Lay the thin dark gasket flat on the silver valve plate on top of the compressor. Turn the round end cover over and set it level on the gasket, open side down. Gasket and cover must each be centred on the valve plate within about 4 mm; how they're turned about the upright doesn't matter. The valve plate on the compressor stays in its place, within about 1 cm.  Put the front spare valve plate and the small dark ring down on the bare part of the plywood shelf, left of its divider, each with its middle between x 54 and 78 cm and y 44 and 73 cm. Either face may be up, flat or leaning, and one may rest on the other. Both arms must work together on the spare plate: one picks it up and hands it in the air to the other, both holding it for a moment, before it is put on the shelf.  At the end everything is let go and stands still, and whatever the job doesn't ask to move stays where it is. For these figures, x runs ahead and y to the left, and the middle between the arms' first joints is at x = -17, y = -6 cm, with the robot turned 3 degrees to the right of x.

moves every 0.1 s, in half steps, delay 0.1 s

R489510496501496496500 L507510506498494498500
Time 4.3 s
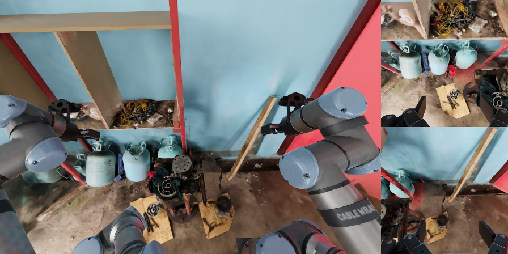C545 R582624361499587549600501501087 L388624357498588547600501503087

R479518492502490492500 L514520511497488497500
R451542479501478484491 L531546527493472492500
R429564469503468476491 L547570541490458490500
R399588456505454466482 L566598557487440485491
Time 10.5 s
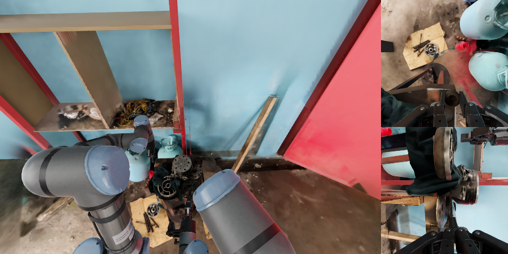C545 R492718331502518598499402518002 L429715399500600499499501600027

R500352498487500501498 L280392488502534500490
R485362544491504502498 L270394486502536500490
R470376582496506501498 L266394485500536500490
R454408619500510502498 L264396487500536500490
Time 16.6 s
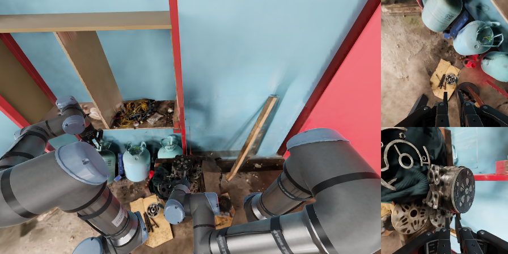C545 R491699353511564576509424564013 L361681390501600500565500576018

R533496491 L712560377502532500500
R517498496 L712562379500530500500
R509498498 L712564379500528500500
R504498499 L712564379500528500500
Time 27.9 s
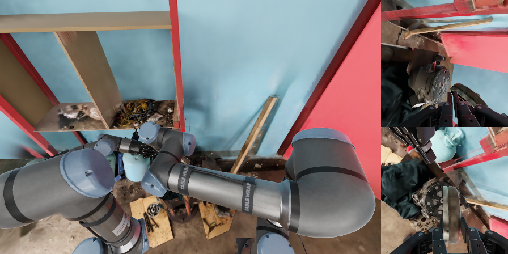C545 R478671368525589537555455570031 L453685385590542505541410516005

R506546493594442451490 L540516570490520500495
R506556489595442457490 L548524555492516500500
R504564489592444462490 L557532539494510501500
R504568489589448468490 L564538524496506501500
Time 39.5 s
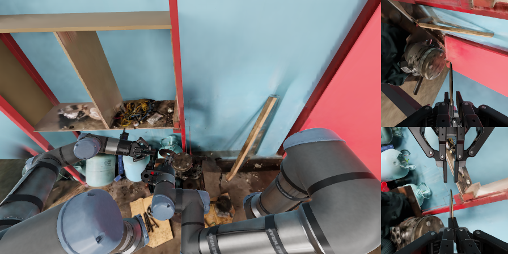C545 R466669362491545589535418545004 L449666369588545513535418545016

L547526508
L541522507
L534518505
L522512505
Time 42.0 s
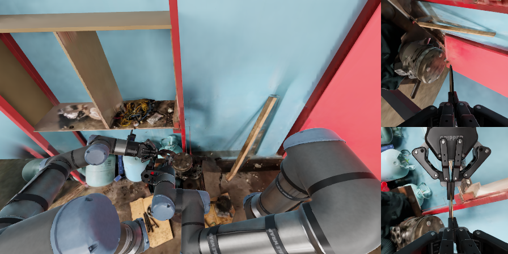C545 R466669362491545589535418545006 L457670370588545513535418545004

R500498490500500500515
R504494482
R511482466 L488492499
R521472449 L476486497
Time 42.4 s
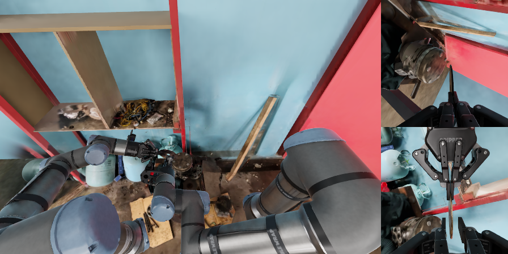C545 R466669361491545589535418545024 L457670370588545513535418545004

R547466444 L444472496500498502496
R571462446 L415460494
R596464453 L373456500502488509496
R613466461 L340454505503480513496
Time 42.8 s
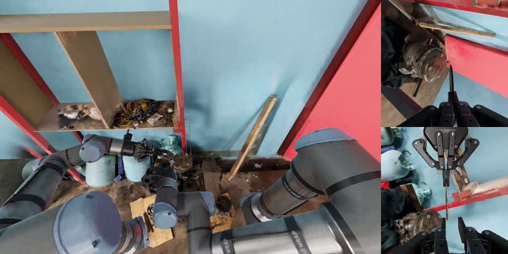C545 R470664355491545589536418545024 L451667370588545513535418546004

R602472471 L308464518506466522496
R589478478 L287474532506456530496
R562488487 L270484541507446536496
R540494492 L261492549508440540496
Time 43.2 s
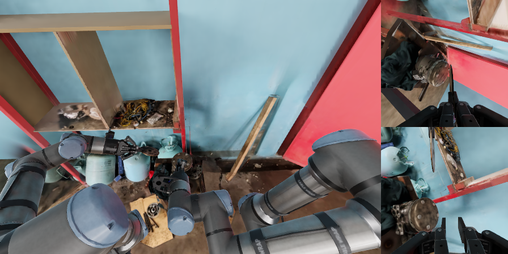C545 R482660351491545589536418545024 L429663372582552524536420548004

R523500497 L253496554509436543496
R513502499 L251498555509434545496
R506502499 L251502557509432543496
R504504499 L251502557512432541496
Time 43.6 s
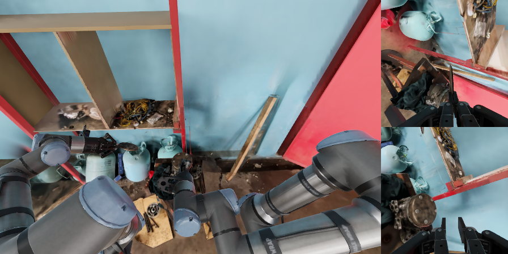C545 R485659350491545589536418545024 L400663379563563545536425555004

R502504498 L250504561516430532496
L251506564519430525496
L254510568524428513496
L256514573530426504496
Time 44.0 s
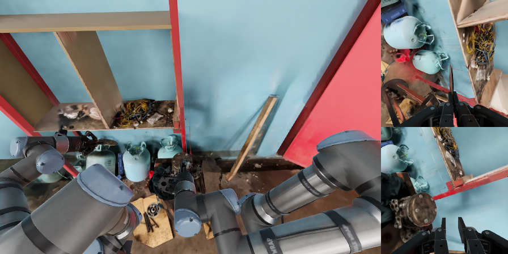C545 R486660350491545589535418545024 L370664386537568564530426561004

L259516575535426499496
L263518578538426494496
L281520588540434492496
L299522600542442493496
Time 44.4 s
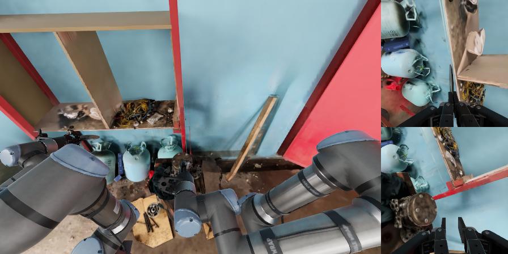C545 R486660350491545589535418545024 L340666396514559580512419557004

L333524624544460493496
L361524646546474495496
L398530660546488497496
L425536668543498499496
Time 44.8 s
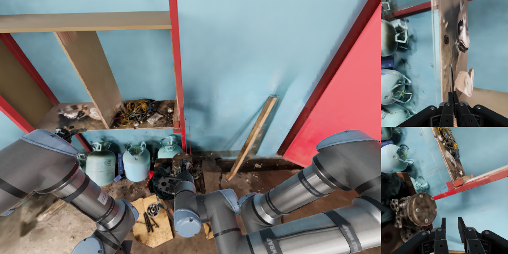C545 R486660350491545589535418545024 L318669410498543590500410543004

L450542651535502499496
L465546634527504500496
L481542600516504499496
L489536573510502500496
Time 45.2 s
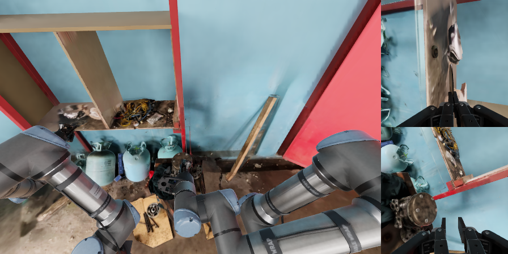C545 R486660350491545589535418545024 L310673428498529596499404529004

L494524546
L498514528
L499508514
L500502508
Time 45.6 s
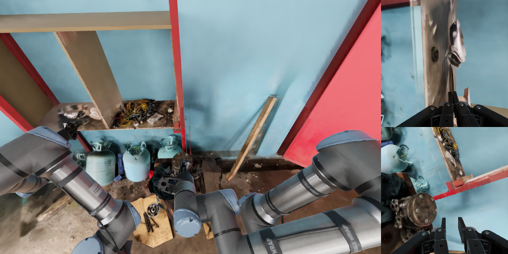C545 R486660350491545589535418545024 L309677435498526596499404526004

L501500504
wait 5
L500502498
L500506498
L499510494
L500514492
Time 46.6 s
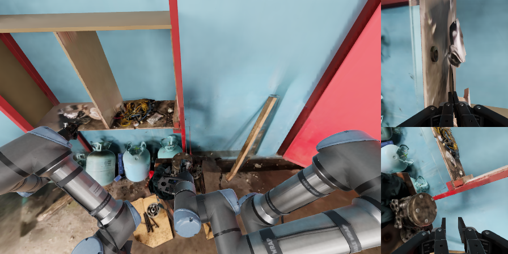C545 R486660350491545589535418545024 L309677436498526597500403526004

L500516492
L500516492
L499512494500500500514
L499508496500500500514
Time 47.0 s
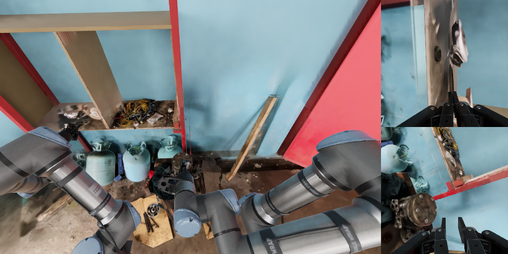C545 R486660350491545589535418545024 L309679435498526597500403526004

L499506496500500500514
L500504498500500500514
L500506498482500498510
L500508498464500498500
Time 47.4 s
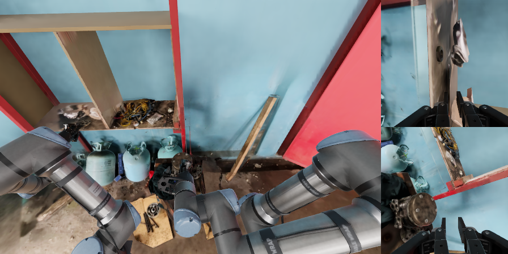C545 R486660350491545589535418545024 L309679435498526597500403526018

L499508494447500499500
L504506493435500498500
L505508485435502498500
L507506479439502499500
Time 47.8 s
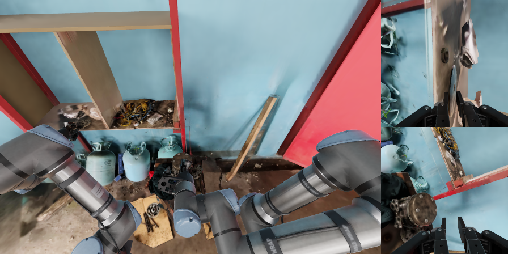C545 R486660350491545589535418545024 L308681434498544590498410544018

L506504471453502500500
L505502466467502501500
L505494450479502502500
L503486437489500502500
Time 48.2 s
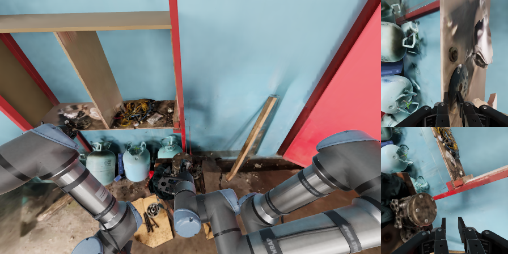C545 R486660350491545589535418545024 L309682431499562579498421562018

L504476423
L504468413
L507460409
L507456408
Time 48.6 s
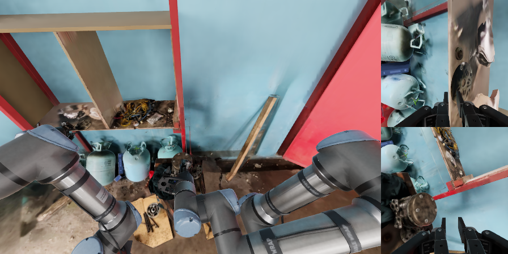C545 R486660350491545589535418545024 L309680423499564577499423564018

L507464430
L504474452
L504484472
L501490486
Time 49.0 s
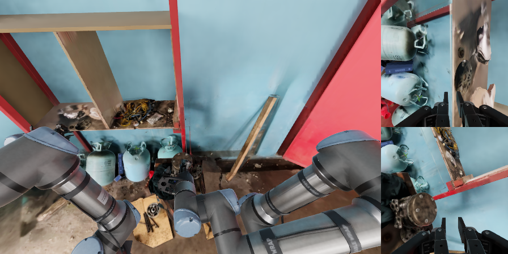C545 R486660350491545589535418545024 L310676414498564577499423564018

L501494494
hold
hold
L501502506
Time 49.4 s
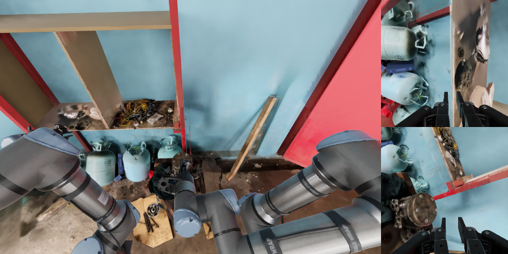C545 R486660350491545589535418545024 L310675412498564577499423564018

L499502506
L499502506
L499502504
L500504502
hold
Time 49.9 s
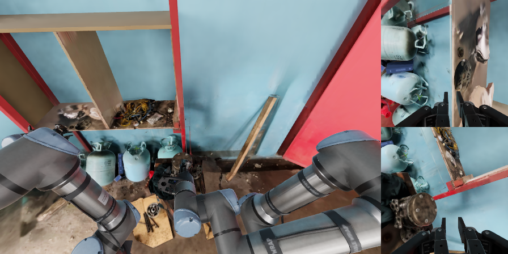C545 R486660350491545589535418545024 L310675413498564577499423564018

hold
hold
hold
hold
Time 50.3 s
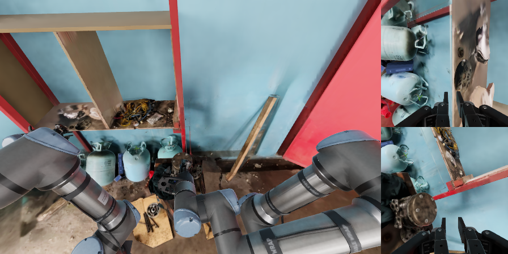C545 R486660350491545589535418545024 L310675413498564577499423564018

hold
hold
hold
hold
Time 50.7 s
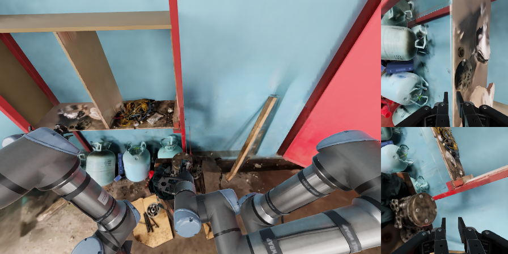C545 R486660350491545589535418545024 L310675413498564577499423564018

hold
hold
hold
hold
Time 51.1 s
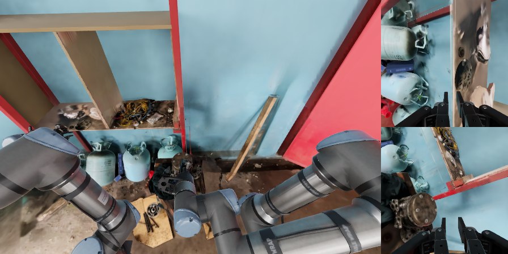C545 R486660350491545589535418545024 L310675413498564577499423564018

hold
hold
hold
hold
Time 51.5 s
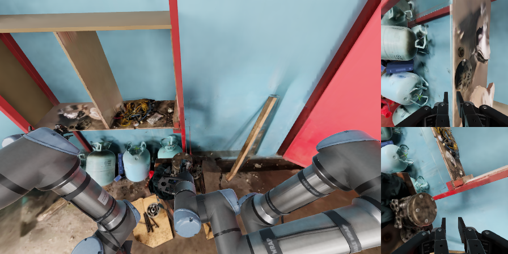C545 R486660350491545589535418545024 L310675413498564577499423564018

done
